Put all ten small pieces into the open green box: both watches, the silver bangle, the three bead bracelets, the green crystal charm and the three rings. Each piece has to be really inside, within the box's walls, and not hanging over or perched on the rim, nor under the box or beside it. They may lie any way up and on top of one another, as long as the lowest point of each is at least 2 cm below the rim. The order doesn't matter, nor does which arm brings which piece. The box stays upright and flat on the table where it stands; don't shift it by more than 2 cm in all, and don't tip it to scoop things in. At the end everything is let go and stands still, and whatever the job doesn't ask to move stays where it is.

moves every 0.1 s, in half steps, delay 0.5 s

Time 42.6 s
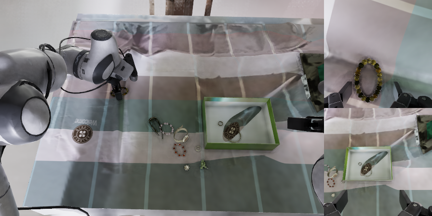C561 R592646318500589546600501497088e572599169 L451740399500600500529500404073e419610304

L503506508
L501502504498498502460
L498498500498498500460
L495496497498498500460
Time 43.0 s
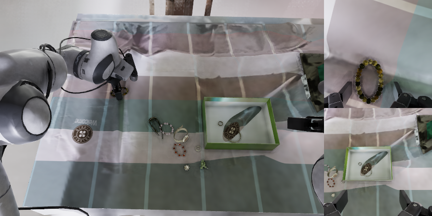C561 R592646318500589546600501497088e572599169 L452741400500600500529500404073e419611304

L495496493498498500460
L497498492498498500460
L499500492498498500460
L499498492498498500460
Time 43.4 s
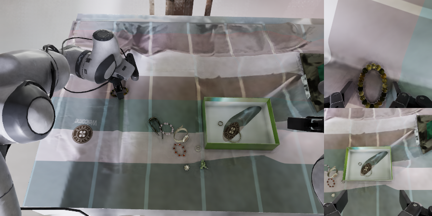C561 R592646318500589546600501497088e572599169 L452742402500600500529500404064e420613306

L499498492498498500460
L501498492
L501498492
L501498492
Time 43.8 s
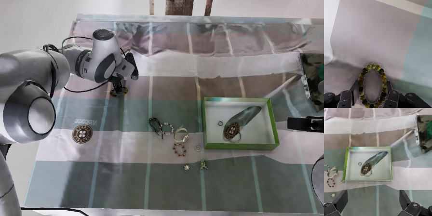C561 R592646318500589546600501497088e572599169 L452742403500600500529500404048e420613306

L501498494
L505476493
L509452493
L538414484
L565382474
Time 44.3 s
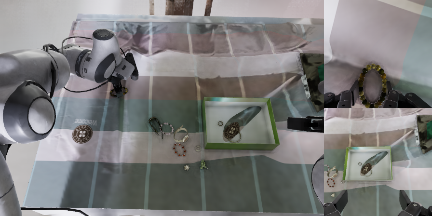C561 R592646318500589546600501497088e572599169 L452742402500600500529500404048e420613306

L593370462
L610372451
L617386444
L619398442
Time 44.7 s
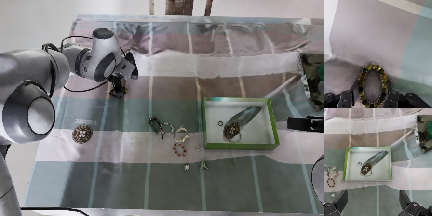C561 R592646318500589546600501497088e572599169 L452740402499600499530499405048e420612305

L617406444
L617410446
L602420454
L587432462
